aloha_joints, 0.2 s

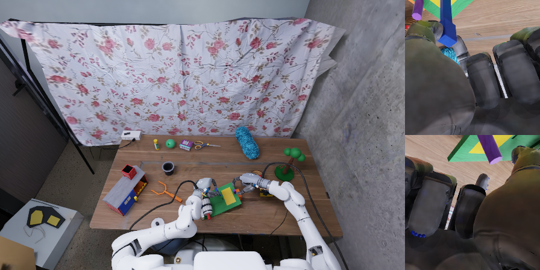R joints -49 -47 -12 -97 -15 28 41, 493 -141 126, -15 42 -89, -95 -30 1, 39, tips -60 -143 231, -57 -191 231, -26 -142 131, -7 -150 124, 12 -154 121. L joints 30 43 60 -146 27 75 -13, 460 -19 184, 7 -47 -88, 96 26 -6, 15, tips -51 152 224, -51 176 225, -20 146 129, -1 149 124, 18 153 119. Camera -65 66 1251, 66 -1 -75, 0 -100 0
[0.530, 0.752, 1.055, -2.553, 0.480, 1.303, -0.225, 0.16, -0.051, 0.152, 0.224, -0.051, 0.176, 0.225, -0.020, 0.146, 0.129, -0.001, 0.149, 0.124, 0.018, 0.153, 0.119, -0.855, -0.817, -0.206, -1.698, -0.264, 0.487, 0.707, 0.41, -0.060, -0.143, 0.231, -0.057, -0.191, 0.231, -0.026, -0.142, 0.131, -0.007, -0.150, 0.124, 0.012, -0.154, 0.121]

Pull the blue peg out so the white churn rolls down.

[0.532, 0.752, 1.054, -2.554, 0.476, 1.302, -0.219, 0.00, -0.051, 0.152, 0.224, -0.051, 0.176, 0.225, -0.020, 0.146, 0.129, -0.001, 0.149, 0.124, 0.018, 0.153, 0.119, -0.852, -0.824, -0.191, -1.714, -0.249, 0.475, 0.714, 0.44, -0.060, -0.143, 0.231, -0.057, -0.191, 0.231, -0.026, -0.142, 0.131, -0.007, -0.150, 0.124, 0.012, -0.154, 0.121]
